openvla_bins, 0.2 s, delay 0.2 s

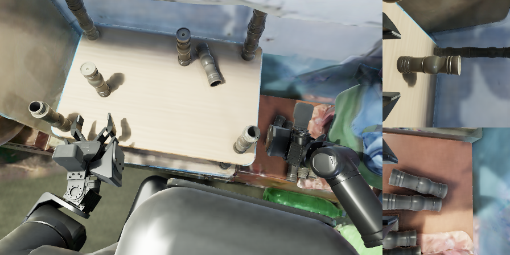R 339 34 921, 17 -12 98, 97 20 -15, 67. L -261 -28 697, -5 -89 46, 100 -5 2, 72. Camera 1038, 0 -30 -95

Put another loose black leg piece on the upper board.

122 132 142 118 131 142 165 128 128 128 128 128 128 175
